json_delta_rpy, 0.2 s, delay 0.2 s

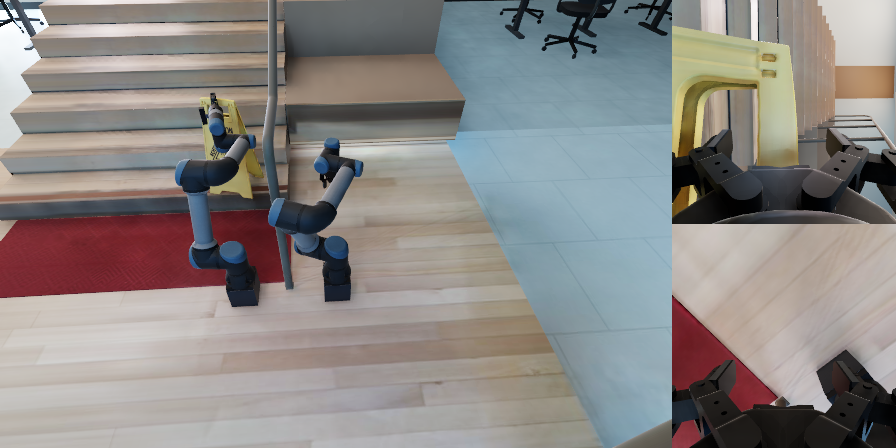R 329 -245 456, -2 1 -100, -66 -75 0, 85. L 787 378 747, 98 19 0, 0 -1 100, 85. Camera -1159 -170 1700, 70 -5 -71, -7 -100 0

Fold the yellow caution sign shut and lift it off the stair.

{"left": {"grip": 0.53}}
